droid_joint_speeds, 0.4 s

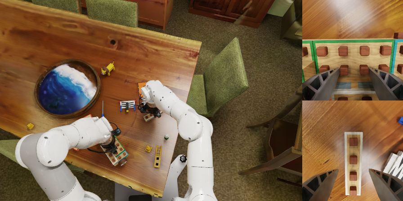R joints 9 -85 -44 -54 39 6 63, 522 -60 58, 0 0 -100, 88 47 0, 50. L joints -51 -73 78 -120 -118 29 -10, 316 183 104, -1 -1 -100, -81 -58 1, 45. Camera 55 -39 1285, 41 -1 -91, -4 -100 -1

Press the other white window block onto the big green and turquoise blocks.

[-0.19, -0.06, -0.03, 0.16, -0.03, -0.05, -0.09, 0.43, 0.00, 0.00, 0.00, 0.00, 0.00, 0.00, 0.00, 0.60]
